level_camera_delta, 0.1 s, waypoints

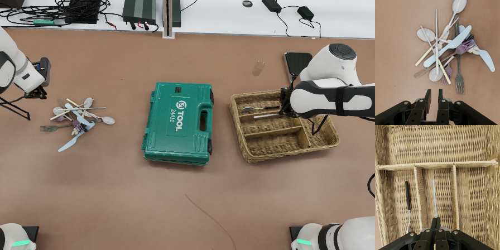R 413 774 460, 0 100 0, 18 0 -98, 3. L -492 760 496, 0 100 0, 17 0 -99, 17. Camera 903, 5 89 45, 100 -6 0

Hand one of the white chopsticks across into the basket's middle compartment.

R499515502500500501497 L526511505500499500501
